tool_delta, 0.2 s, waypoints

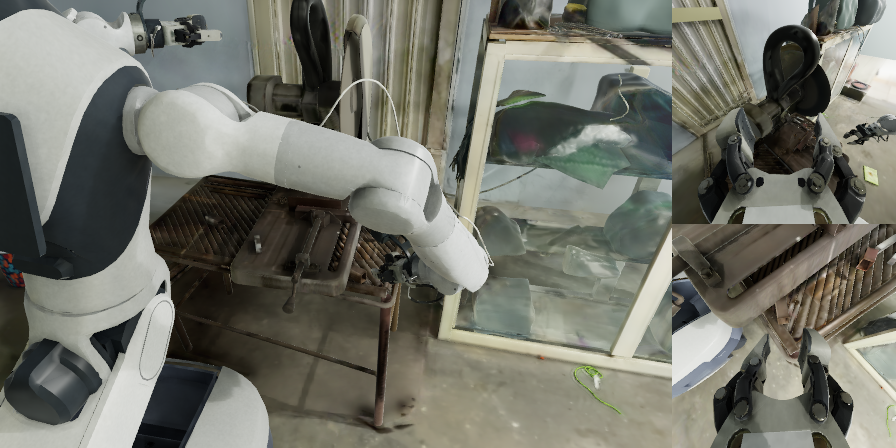R 103 674 827, -53 54 66, 78 0 63, 39. L -273 185 1058, 86 6 51, 51 -1 -86, 85. Camera 749, 0 55 84, 100 1 0

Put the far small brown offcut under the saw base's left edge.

R500500500500500500501 L500501495501499500499
